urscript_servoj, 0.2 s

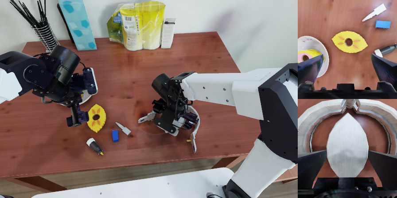R joints 28 100 61 -46 10 -113, 285 -170 44, 16 -9 -98, -60 -80 -2, 76. L joints -33 87 75 -58 -4 49, 298 142 171, 33 -11 -94, -93 -21 -30, 83. Camera -35 -37 623, 59 -6 -80, -11 -99 0
servoj([0.4956, 1.7514, 1.0625, -0.7966, 0.1784, -1.9736]) # right
rq_move(36) # right
servoj([-0.5726, 1.5158, 1.3105, -1.0066, -0.0743, 0.8544]) # left
rq_move(13) # left

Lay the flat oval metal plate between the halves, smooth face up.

servoj([0.4914, 1.7708, 1.0479, -0.7808, 0.1824, -1.9862]) # right
rq_move(155) # right
servoj([-0.5761, 1.5138, 1.3111, -1.0083, -0.0724, 0.8508]) # left
